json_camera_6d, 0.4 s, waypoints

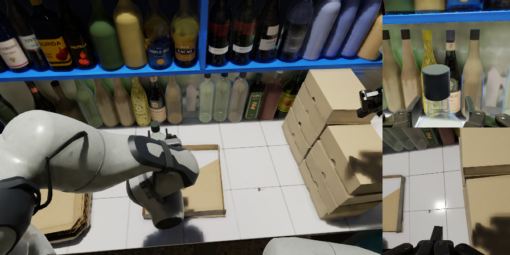R 432 -38 656, -14 37 92, 99 7 12, 0. L -116 19 912, -16 -63 76, 99 -13 11, 57. Camera 962, 0 -64 -77
{"right": {"position": [0.432, -0.038, 0.656], "rotation": [0.026, -0.926, 0.375, 0.990, 0.075, 0.117], "gripper": 0.000}, "left": {"position": [-0.116, 0.019, 0.912], "rotation": [-0.031, -0.766, -0.642, 0.986, -0.128, 0.105], "gripper": 0.057}}

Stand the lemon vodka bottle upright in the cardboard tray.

{"right": {"position": [0.432, -0.038, 0.656], "rotation": [0.026, -0.927, 0.375, 0.990, 0.075, 0.118], "gripper": 0.000}, "left": {"position": [-0.109, 0.047, 0.886], "rotation": [-0.026, -0.761, -0.648, 0.985, -0.130, 0.114], "gripper": 0.056}}
